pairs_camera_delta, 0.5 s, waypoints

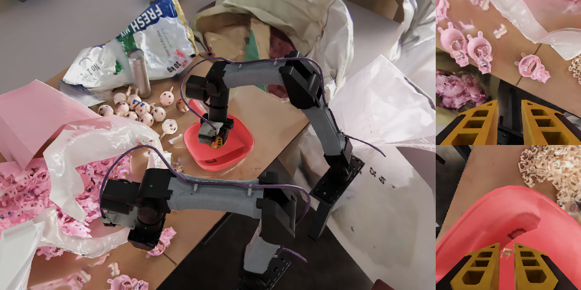R -9 0 1312, -8 89 44, -96 -20 22, 11. L -175 224 1009, -21 56 80, 21 -77 60, 21. Camera 1137, 0 -60 -80

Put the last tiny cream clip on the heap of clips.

R: position x=-103 y=+66 z=-79 rotation rx=+20.1 ry=+1.9 rz=+9.7 grip=-11 | L: position x=+1 y=+49 z=-36 rotation rx=-0.2 ry=-0.4 rz=-6.6 grip=+1
